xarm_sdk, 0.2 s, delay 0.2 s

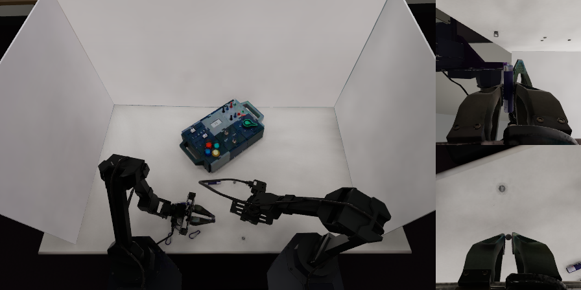R 145 -94 79, 2 10 -99, 33 94 10, 7. L 142 42 107, -18 -95 -26, 98 -18 -2, 12. Camera -127 5 1078, 51 0 -86, -3 -100 -2
right.set_servo_cartesian([144.6, -93.8, 78.8, 174.0, -0.6, 160.7])
right.set_gripper_position(90)
left.set_servo_cartesian([142.1, 42.5, 106.7, -176.1, 75.0, 83.5])
left.set_gripper_position(152)

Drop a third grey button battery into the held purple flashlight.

right.set_servo_cartesian([142.6, -2.3, 147.1, 172.7, -0.1, 173.4])
right.set_gripper_position(37)
left.set_servo_cartesian([142.0, 42.5, 106.8, -176.0, 75.0, 83.6])
left.set_gripper_position(0)
